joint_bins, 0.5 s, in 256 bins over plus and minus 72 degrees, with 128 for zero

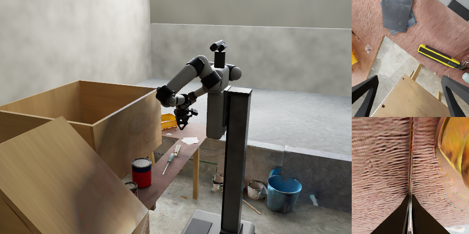R joints -3 71 -23 -94 -18 12 -56, 351 -442 13, 0 0 -100, 98 -19 0, 3. L joints -51 46 -98 -136 -47 33 -52, 236 -40 175, 15 -31 -94, -51 79 -34, 89. Camera -453 1739 919, 35 -87 -34, -93 -38 0

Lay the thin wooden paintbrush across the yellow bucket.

125 149 126 108 146 137 128 0 128 128 128 128 128 128 128 255
